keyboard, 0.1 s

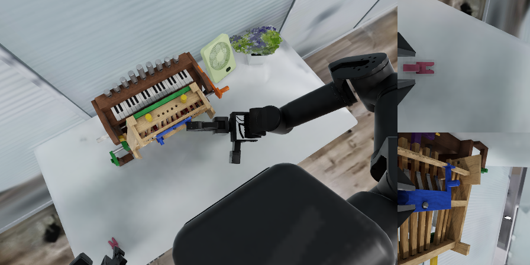R -25 684 241, -100 -9 -3, 9 -98 -17, 18. L -276 779 -164, -36 87 35, 70 1 71, 30. Camera 848, 0 95 31, 100 0 0

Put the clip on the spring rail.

R> r1 w1 k1 l1 x18
